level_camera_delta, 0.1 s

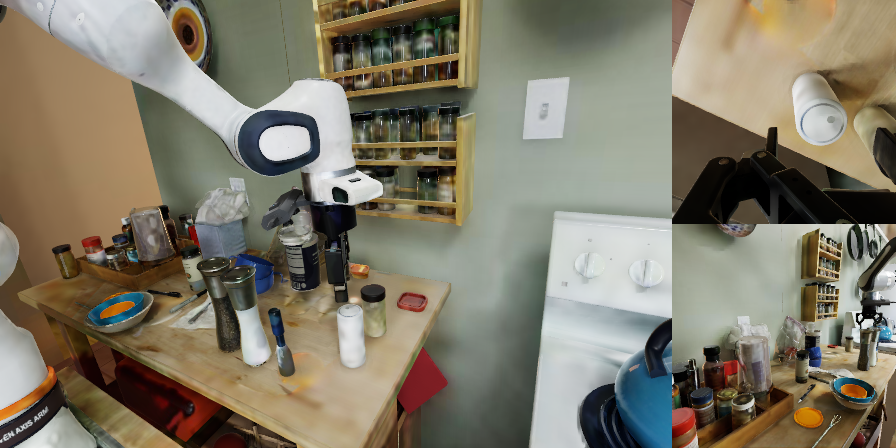R -16 307 552, 1 100 -2, 8 2 100, 71. Camera 467, -3 32 95, 100 9 0

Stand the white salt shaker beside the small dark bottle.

R509515506502497502501
